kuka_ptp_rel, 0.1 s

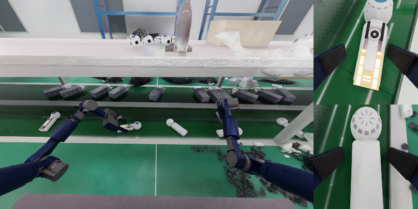R joints -51 92 107 -68 -45 91 64, 610 -525 20, 6 -57 -82, -99 -11 0, 86. L joints -125 -80 114 -77 -46 81 46, 642 237 23, 24 -52 -82, -93 -37 -4, 86. Torso joints 461. Base. Camera 114 0 636, 79 1 -61, 1 -100 1

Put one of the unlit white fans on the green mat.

L: PTP_REL {A1 -0.44, A2 -0.89, A3 0.42, A4 1.33, A5 -1.37, A6 -0.06, A7 1.65}
